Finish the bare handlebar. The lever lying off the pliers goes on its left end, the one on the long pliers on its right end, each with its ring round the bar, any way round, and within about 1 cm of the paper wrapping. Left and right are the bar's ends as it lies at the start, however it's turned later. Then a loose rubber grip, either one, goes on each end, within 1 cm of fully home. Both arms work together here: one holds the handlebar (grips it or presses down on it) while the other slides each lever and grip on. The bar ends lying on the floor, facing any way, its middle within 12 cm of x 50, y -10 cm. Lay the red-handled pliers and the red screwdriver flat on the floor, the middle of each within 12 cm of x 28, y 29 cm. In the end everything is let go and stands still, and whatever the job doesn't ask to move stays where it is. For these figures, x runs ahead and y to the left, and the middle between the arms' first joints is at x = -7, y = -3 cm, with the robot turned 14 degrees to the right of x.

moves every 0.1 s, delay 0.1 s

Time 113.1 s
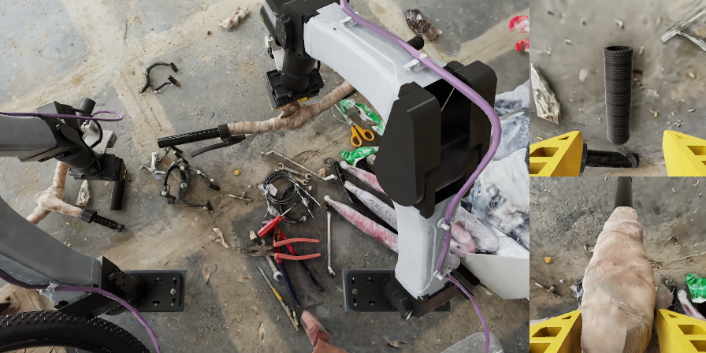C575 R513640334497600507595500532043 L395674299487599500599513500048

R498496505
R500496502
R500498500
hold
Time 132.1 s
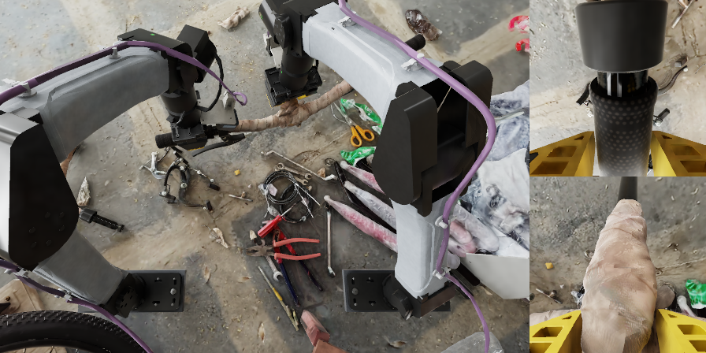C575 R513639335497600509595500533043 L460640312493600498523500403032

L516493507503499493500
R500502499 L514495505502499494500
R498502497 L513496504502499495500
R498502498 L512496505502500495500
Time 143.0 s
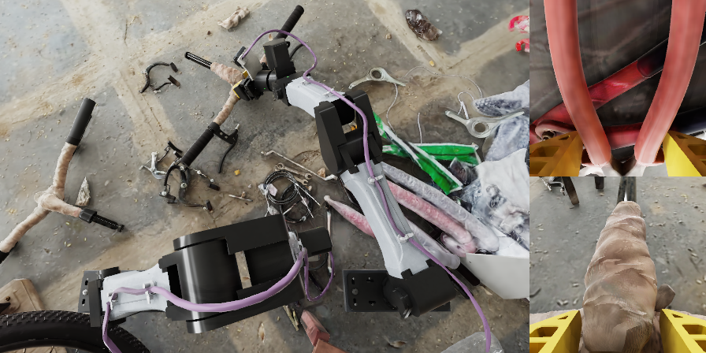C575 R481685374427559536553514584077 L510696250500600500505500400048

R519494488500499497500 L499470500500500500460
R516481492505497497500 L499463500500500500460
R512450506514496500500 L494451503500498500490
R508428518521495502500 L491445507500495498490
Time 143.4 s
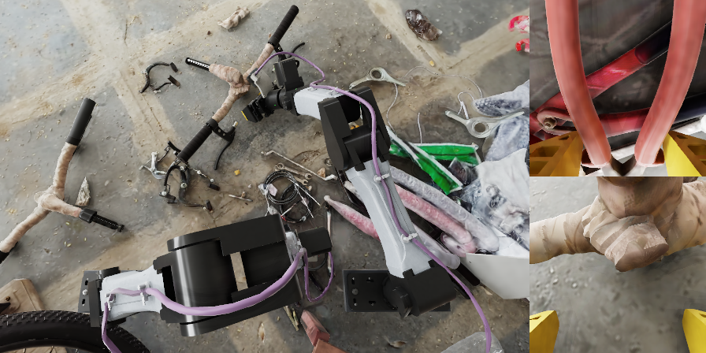C575 R490693364431567527556525579078 L509689249499600500505500400048

R506430518521494501500 L488450508500495499490
R507435516521494501500 L478456512500491500490
R510442510520493500500 L470461513500488501490
R513447503519492499500 L462461514500485501490
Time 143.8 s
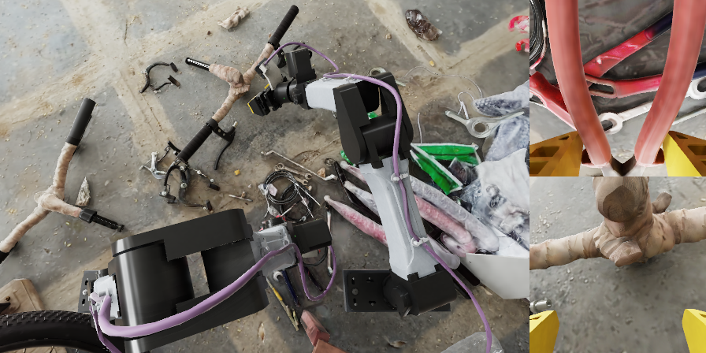C575 R495683363430565530557526578078 L504680253500600500511500401048

R507452508520492498500 L472467510500487500490
R508448511521492498500 L475469511501487499490
R509444509521492498500 L474470513501487498490
R514442504520492498500 L466467515501485499490
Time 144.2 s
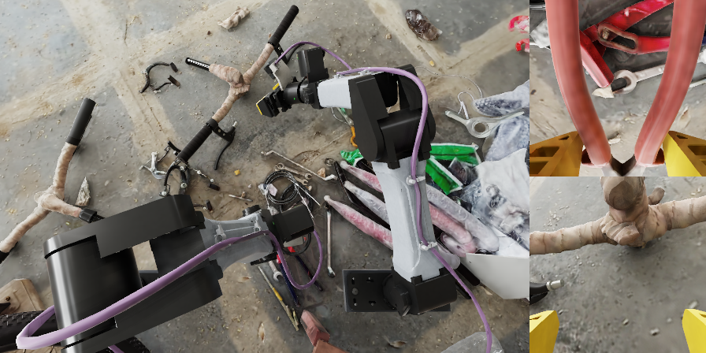C575 R502677359430565529557526578078 L494673257499600500525500403048

R510446508520492498500 L472471513500487499490
R502455513520492498500 L472474512500487499490
R495466514519492498500 L468476512500487499490
R492473511517492497500 L460475514500485500490
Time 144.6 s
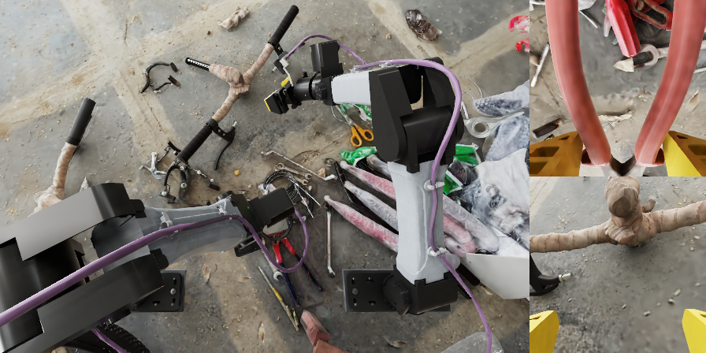C575 R506671359429563531557524579078 L486668261499600500536500407048

R492475510517492497500 L468478511500488500490
R492474511517492497500 L470481511501489499490
R492474511517492497500 L467483512501490499490
R493475511516493497500 L460483514500488500490
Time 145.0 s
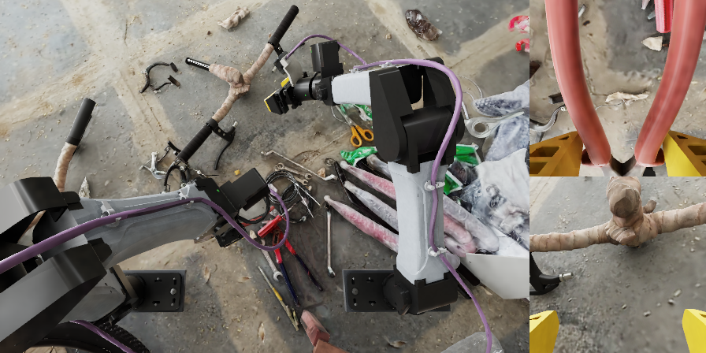C575 R506669360429562532555521581078 L474663267499600500553501415048

R495479510514494498500 L468484511500491500490
R497487507510496498500 L470486511500493499490
R498498502506497498500 L466487510501493499490
R499505499502498498500 L460487513500491499490
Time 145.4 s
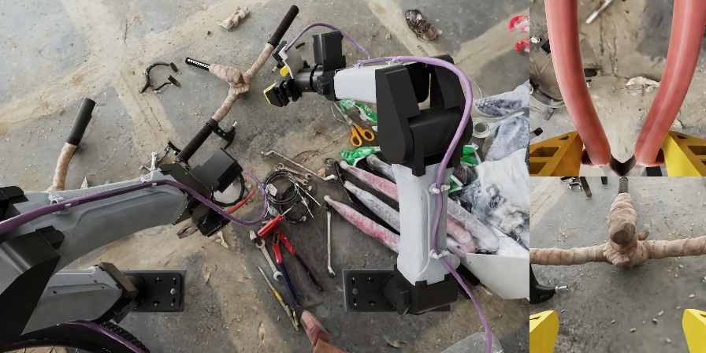C575 R505663363428559536552512584078 L465661272499600500562501422048

R499506498 L468487509500493499490
R500506498 L470488509500494499490
R500506498 L468489510501493499490
R501506498 L462489513501491499490
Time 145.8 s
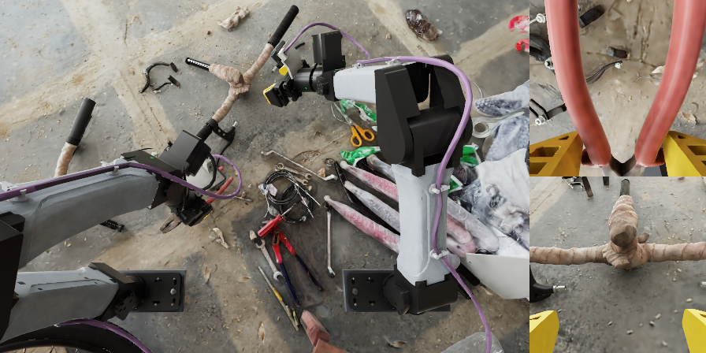C575 R504663363428559536551510586078 L454660277499600500572501430048

R501506498 L471489510501493499490
R501506499 L473490510501494499490
R501505499 L471491512501493499490
R501505499 L464492518502490499490
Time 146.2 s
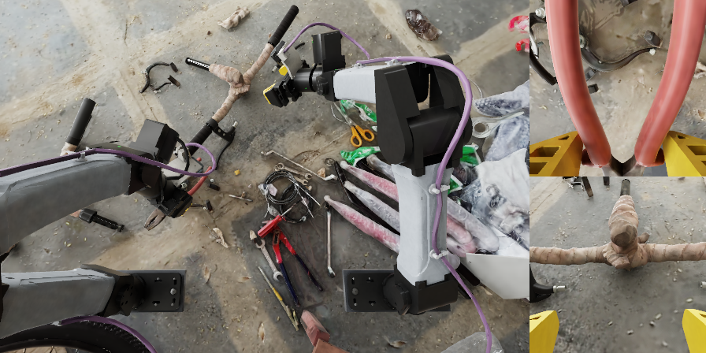C575 R504663363428559536551510586078 L441660281499600499582501442048

R501505499 L474492516502493499490
R501505499 L476495517502495499490
R501505498 L473498518501494499490
R501505498 L465500521502491499490
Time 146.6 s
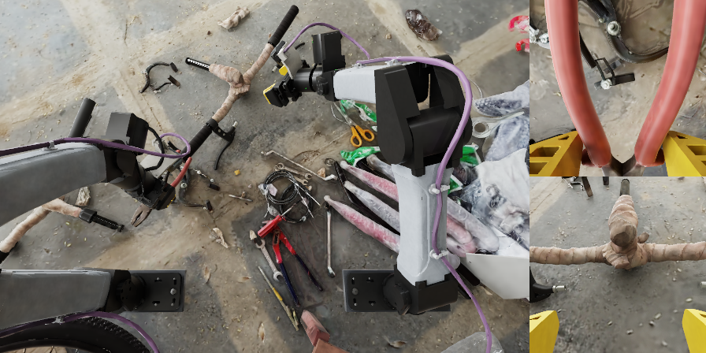C575 R504663363428559537551510585078 L431661284499600497588500452048

R501505498 L461501524503488499490
R500504498 L462503526504489500490
R500504498 L463504528505490500490
R501504498 L462507528505490500490
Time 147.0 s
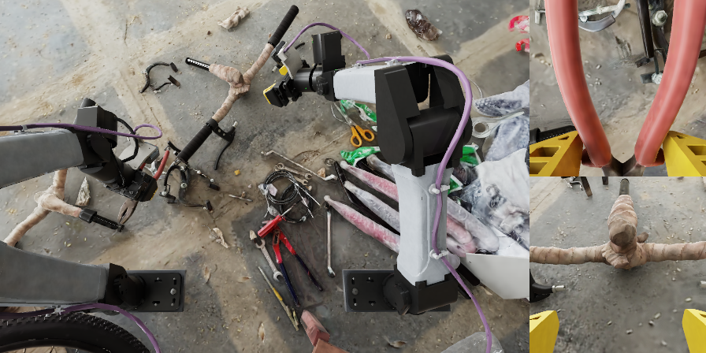C575 R504663363428559537551509585078 L420664288500600495594499465048

R501504498 L461508528506489501490
R501504499 L460510527505489501490
R501504499 L460511527505489501490
R501503499 L459511527505488501490
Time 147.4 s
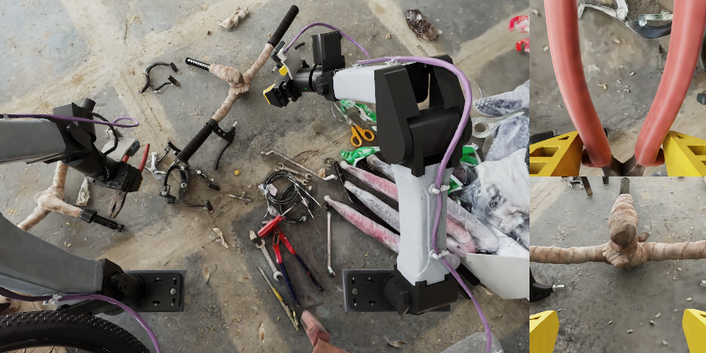C575 R504663363428559536551510585078 L408670293500600495598499480048

R501503499 L459511526505488501490
R500502499 L459512525505487502490
R500502500 L460513525505486502490
L462512523505486502490
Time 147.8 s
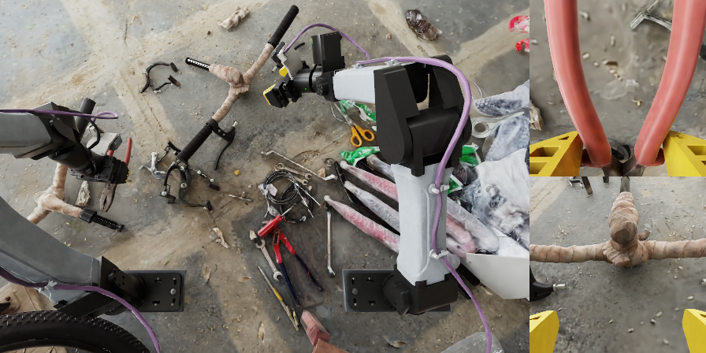C575 R505664362428560536551510585078 L395677298500600496600499493048

L466518521504487501490
L471523519504489501490
L479518515504492501490
L488518512504495501490
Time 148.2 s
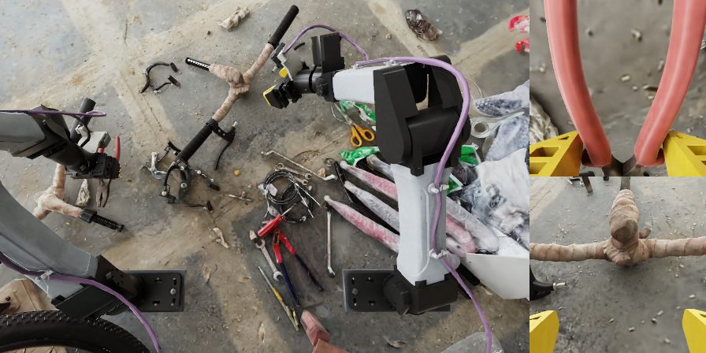C575 R505664362428560536551511585078 L387687301501600496600499503048

L492515511504497502490
L492515513505498502490
L492513513505498502490
L492506513505498502490
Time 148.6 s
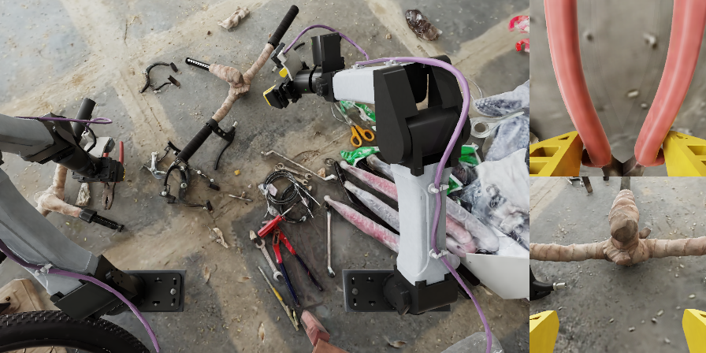C575 R505664362428560536551511585078 L387693301501600495600499504048

L492503514505498502490
L492502514505498502490
L493503513504498502490
L494504511504498501490
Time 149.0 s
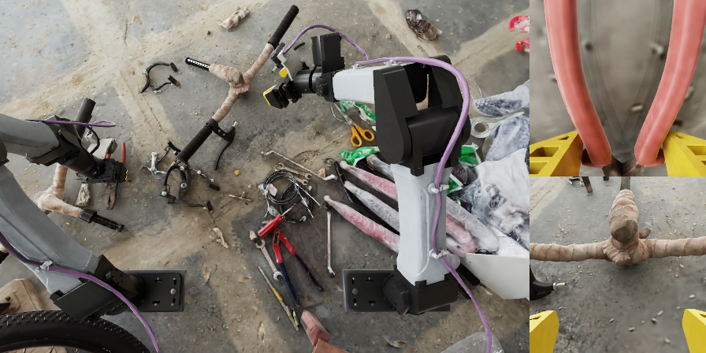C575 R505664362428560536551511585078 L386696302500600497600500504048

L494504510503498501490
L494504510504498501490
L494502511504498501490
L494499510504498501490
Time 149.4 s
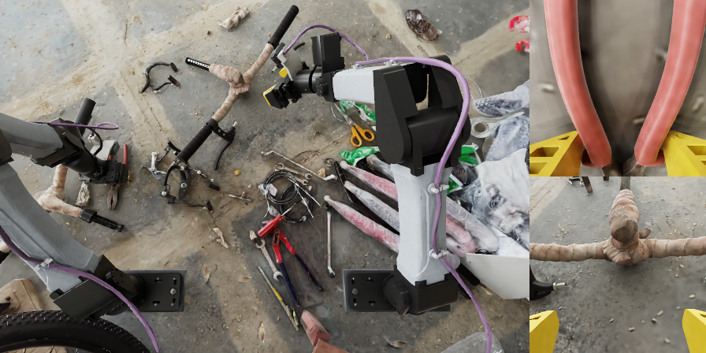C575 R505664362428560536551511585078 L386698301501600496600499504048

L494499510504498501490
L494499510504498501490
L494499510504498501490
L494499510504498501490
L494499510504498501490
L495498509503498501490
L495499509503498501490
L495499508503498501490
L496499508503499501490
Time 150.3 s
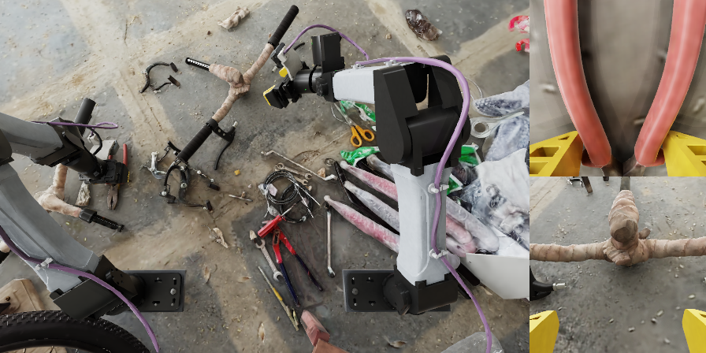C575 R505664362428560536551511585078 L386698302501600496600499505048

L496499507503499501490
L497499506503500501490
L498499506
L498499506
L498499506
L498499505502500501520
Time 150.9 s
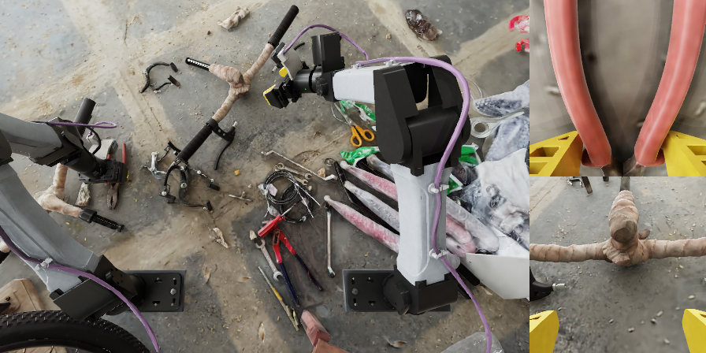C575 R505664362428560536551511585078 L386698302501600497600499506048

L498499505502500501520
L498479505502500501518
L506459493497500499500
L520447483495503497500
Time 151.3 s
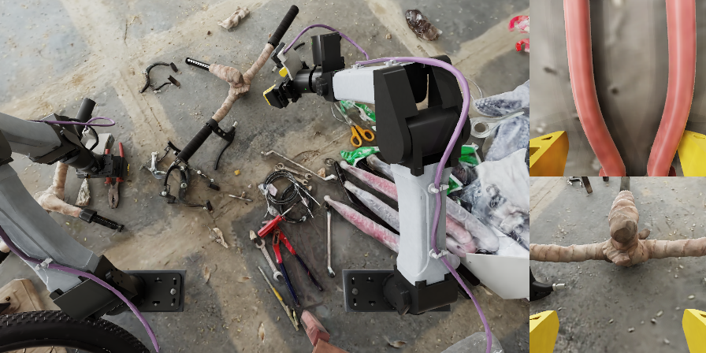C575 R505664362428560536551511585078 L382694308496600506600503506067

L531438477494505497500
L544450467491507496500
L557467459488509494500
L562479453486510493500
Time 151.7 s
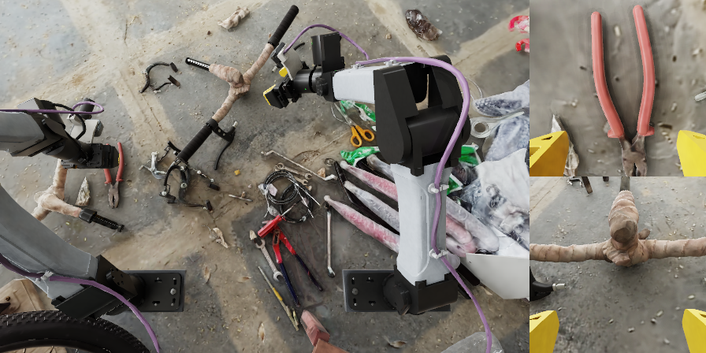C575 R505664362428560536551511585078 L388679310493599512600507501067

L560481451486509494500
L555478455488509495500
L552476458489509496500
L539483462489506496500
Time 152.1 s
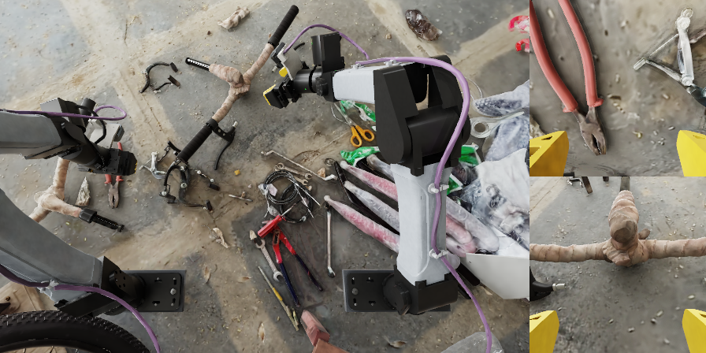C575 R505664362428560536551511585078 L403673305496599510599505490067

L539486459488506496500
L542487456487506497500
L549485451487507497500
L553484452488509498500
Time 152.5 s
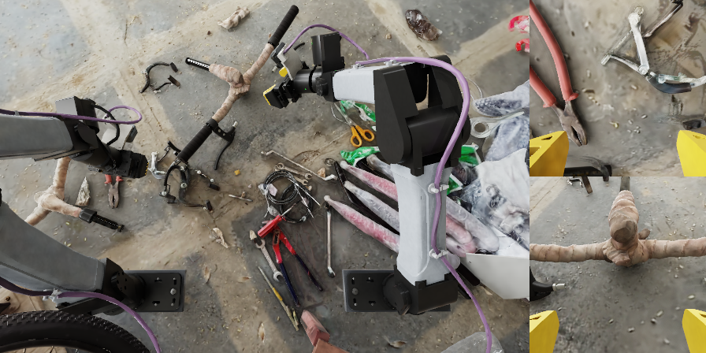C575 R505664362428560536551511585078 L416669302498599511598505481067

L550486452488508498500
L546489450487507499500
L544492449486507499500
L543494448486507500500
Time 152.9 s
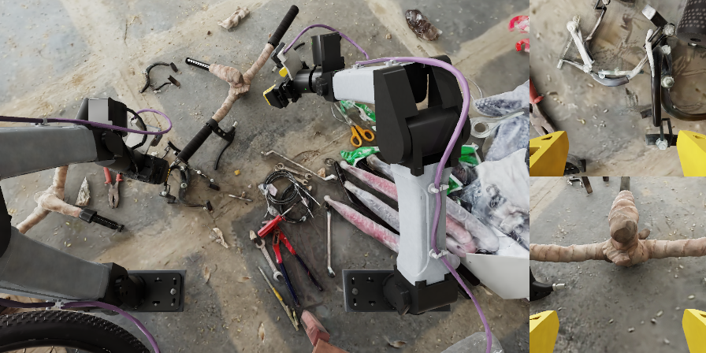C575 R505664362428560536551511585078 L431665298500599512595504470067

L542495447487506501500
L540497447487506501500
L538498448487506502500
L535500449487505503500
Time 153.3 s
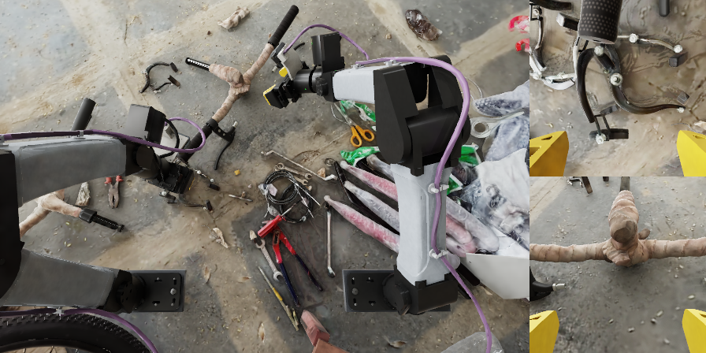C575 R505664362428560536551511585078 L446664294502599511592502462067

L519500454488502504500
L516502454488502504500
L517503454488503505500
L525503453489506505500
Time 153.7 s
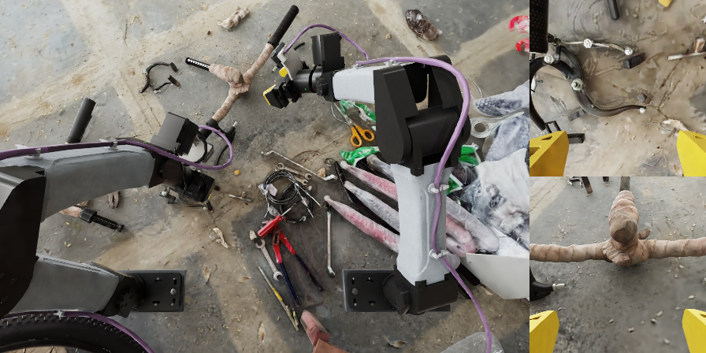C575 R505664362428560536551511585078 L460664288505599510589500455067

L515503457489505506500
L512505460490503507500
L513507463490503507500
L521509462490505508500
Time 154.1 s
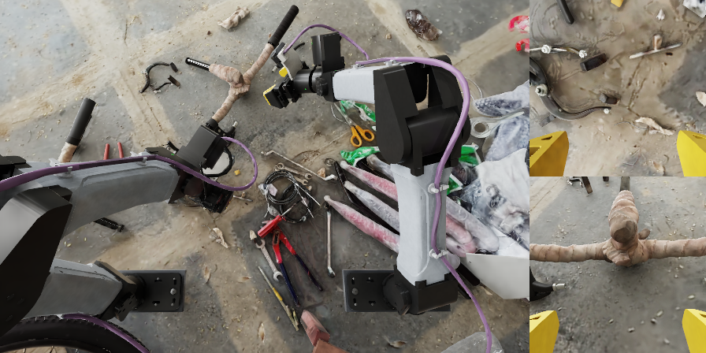C575 R505664362428560536551511585078 L471665282506600507586499449067

L512507469491504508500
L512507472493504507491
L513508472493504507491
L520511469494506508495
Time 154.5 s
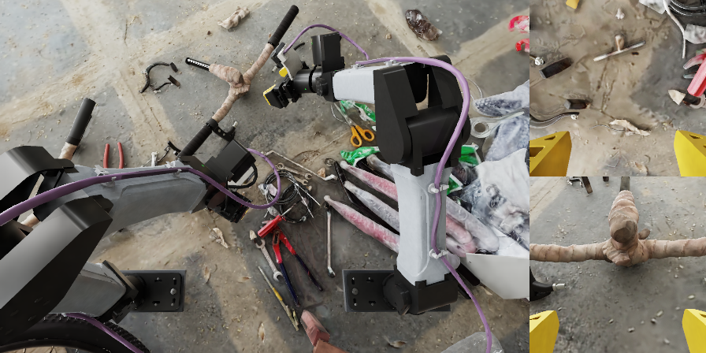C575 R505664362428560536551511585078 L481667277506600505582498443059

L512509473494505508500
L511509475495505508494
L512510476495505508494
L516512475495506508500
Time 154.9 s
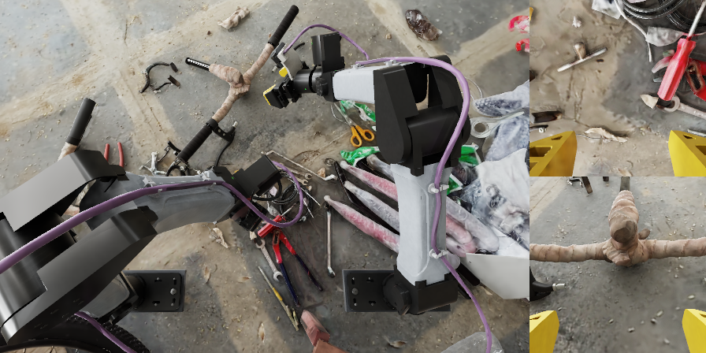C575 R505664362428560536551511585078 L492670273507600504578497437054

L510510476496505508500
L504508479496504509494
L499508481496503509494
L498508482496504510500
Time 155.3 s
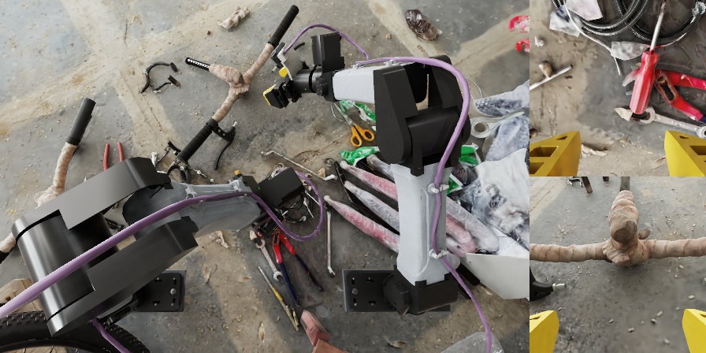C575 R505664362428560536551511585078 L501672271508600504575497434048

L495508481496504510500
L491507482496503510500
L488506483496502510500
L486506484496502510500
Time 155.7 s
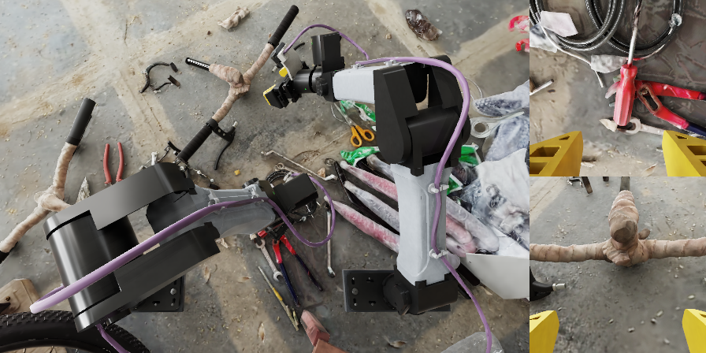C575 R505664362428560536551511585078 L506673269509600504573496432048

L486506484496503510500
L486506484496503511500
L487506484496503511500
L483506485496502511500
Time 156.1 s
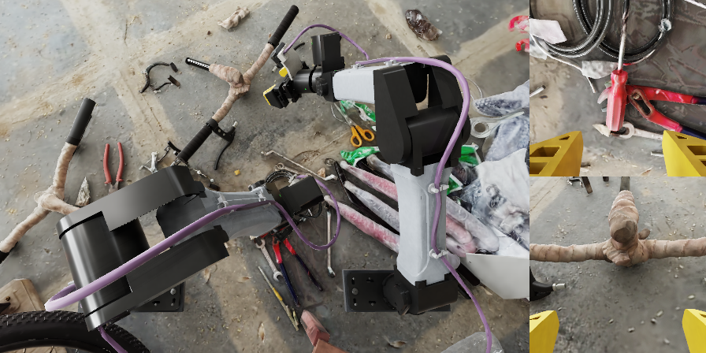C575 R505664362428560536551511585078 L509673269510599504572496430048

L478505485496502511500
L474505486496501512500
L474505486496501512500
L474505486496501512500
L474505486496501512500
L475505486496501512500
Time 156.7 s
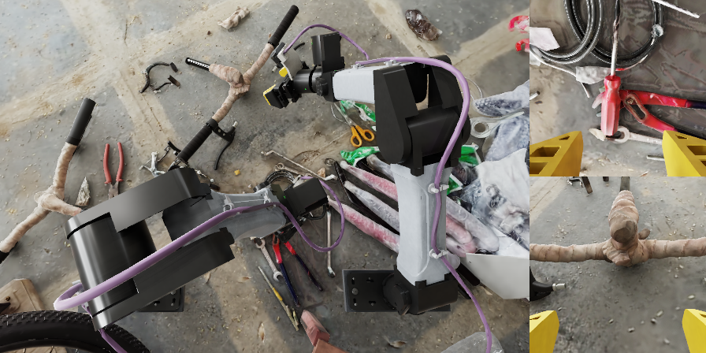C575 R505664362428560536551511585078 L509673268509600504571496430048

L476504488496501511500
L479503491497501509500
L483502494498500507500
L488502496499500505500
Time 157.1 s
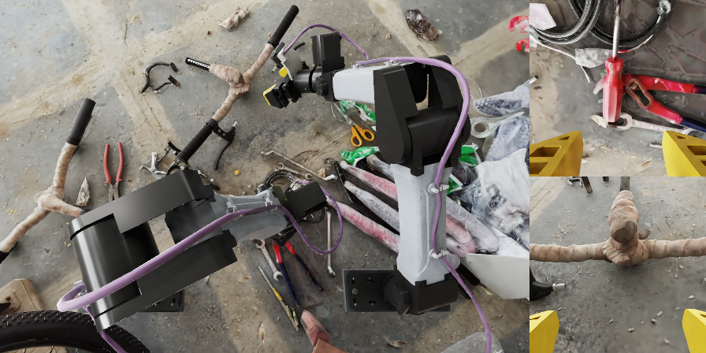C575 R505664362428560536551511585078 L506674265503600501571498429048

L491502498499500503500
L494501499
L496501500
hold
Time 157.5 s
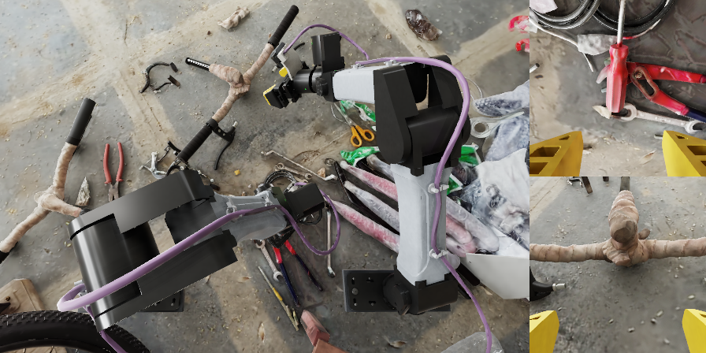C575 R505664362428560536551511585078 L503674264500600499571500430048

hold
L501500502
L501500502
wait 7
L497514497501504499500
L493528494501507499500
L492532494501507500500
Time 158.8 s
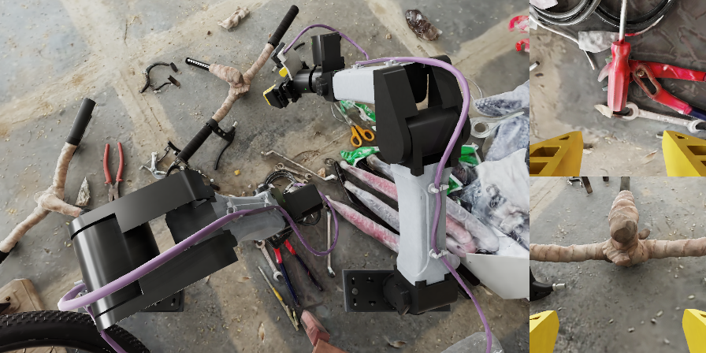C575 R505664362428560536551511585078 L500679263498600499569501428048

L497532497502506499500
L506526502503505496500
L510522503503504495500
L508520502502503495500
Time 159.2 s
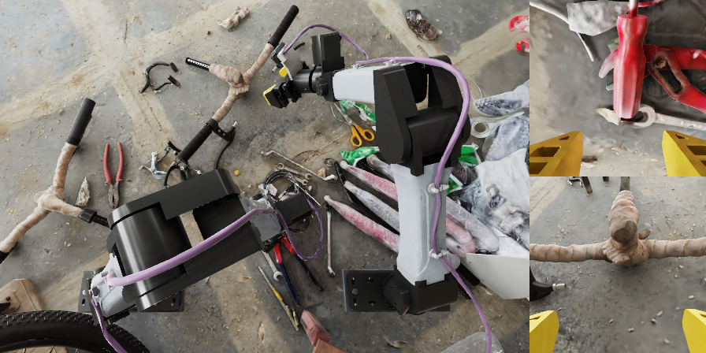C575 R505664362428560536551511585078 L498688262497600499567502426048

L507517502502503496500
L507514501502502496500
L507511501502502497500
L506509501501502497500
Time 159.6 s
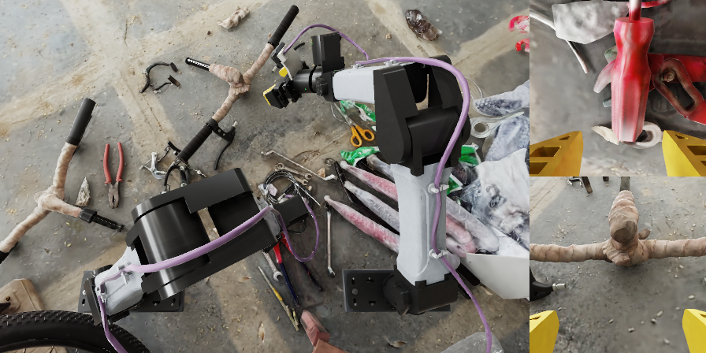C575 R505664362428560536551511585078 L498693262498600500567501426048

L505509501501502498500
L504509500
L504510500
L505507501501502498500
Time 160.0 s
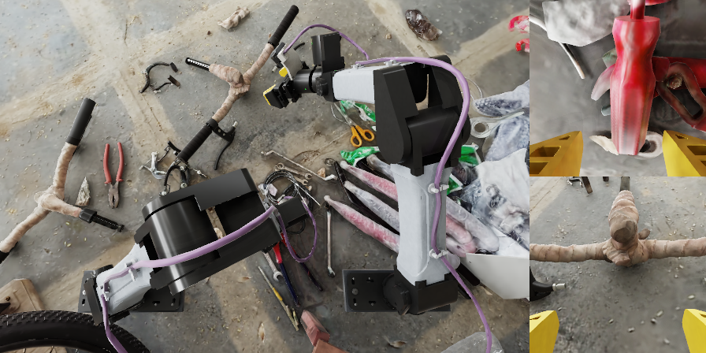C575 R505664362428560536551511585078 L497695262498600500567501425048

L506504501501502497500
L507502501501501497500
L506501501
L504501500
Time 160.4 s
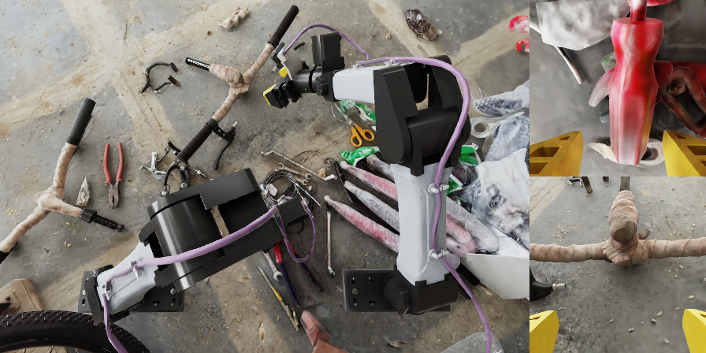C575 R505664362428560536551511585078 L498696262499600501567501425048

L504501500
L503501500
L502501499
hold
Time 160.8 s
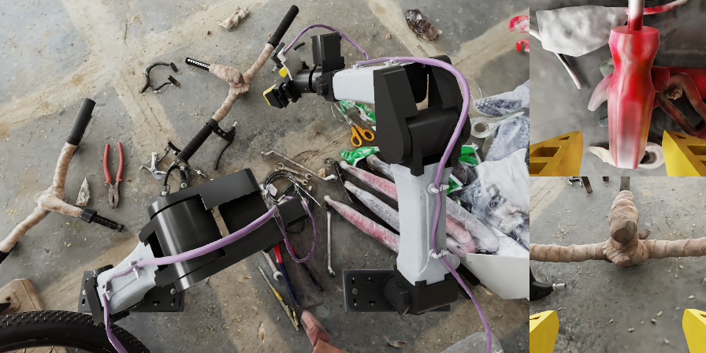C575 R505664362428560536551511585078 L499696262500600501566501425048

hold
hold
hold
hold
L500500500500501500460
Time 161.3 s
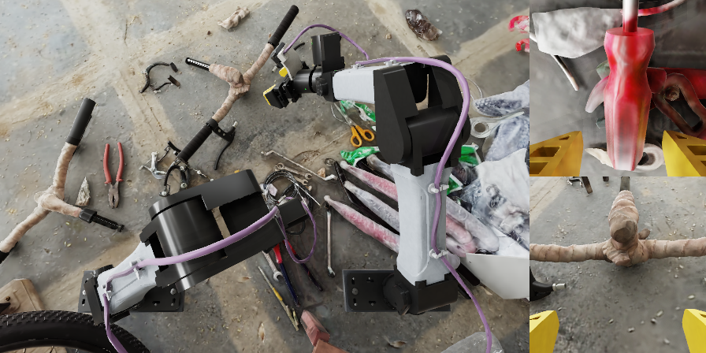C575 R505664362428560536551511585078 L499696262500600501566501425048

L500500500500500500460
L500500500500500500474
L500499500500500500479
L500499500500500500479
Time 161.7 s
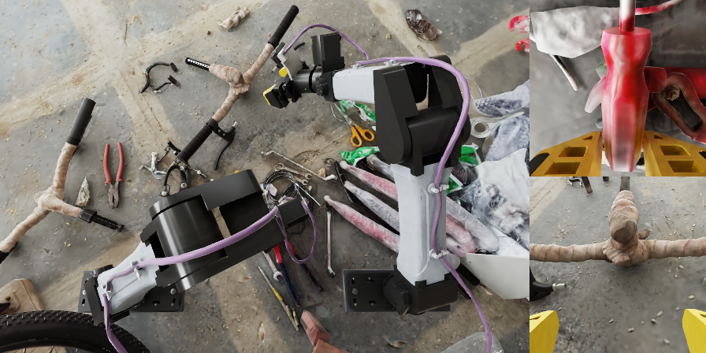C575 R505664362428560536551511585078 L499697262500600501566501425022

L500499500500500500479
L500481500
L500464500
L492449502500498500490
L489438505500496499490
L474440509500489499490
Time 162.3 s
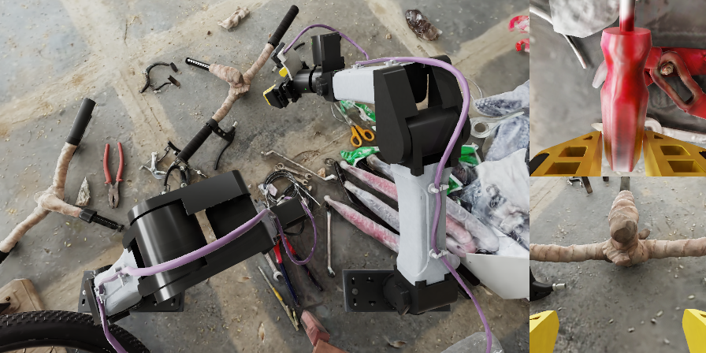C575 R505664362428560536551511585078 L497684262502600502566500425022

L456447511499483501490
L441453511498478503490
L438454511498476503490
L446461510499478501490
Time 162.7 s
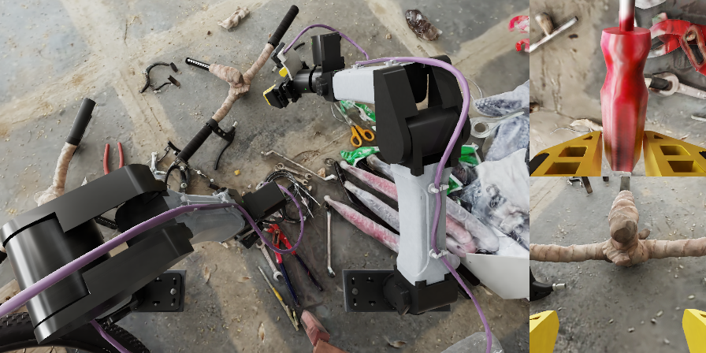C575 R505664362428560536551511585078 L482672266501600501578500437022

L452467508499481501490
L456474506498483501490
L455480504498484502490
L455483505498485501490
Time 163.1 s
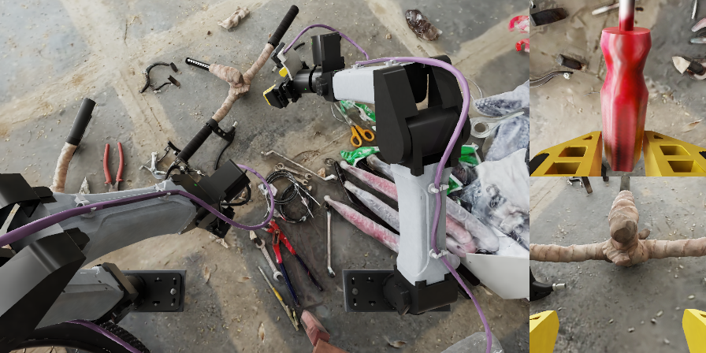C575 R505664362428560536551511585078 L466664270500600502590500457022

L454484505499487501490
L455488506499488500490
L455491506499488500490
L455493506499489500490
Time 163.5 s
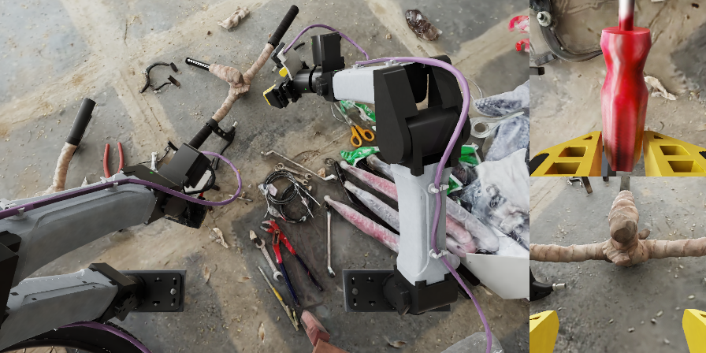C575 R505664362428560536551511585078 L451662273499600501597501474022

L470494503500494500490
L471496503500494500490
L468499505501493500490
L460501507501489499490
